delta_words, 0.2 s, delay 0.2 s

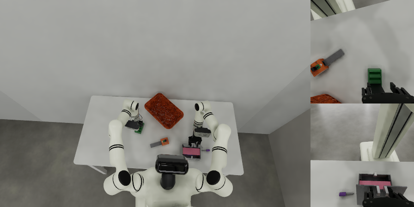R 256 1262 368, -4 87 -48, -100 -1 8, 42. L -153 1286 527, 0 100 0, -96 0 28, 53. Camera 1405, -1 87 48, 100 1 0

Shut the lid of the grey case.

R left 3 near 4 tipnear 1 close 19 L right 0 tipaway 0 open 1
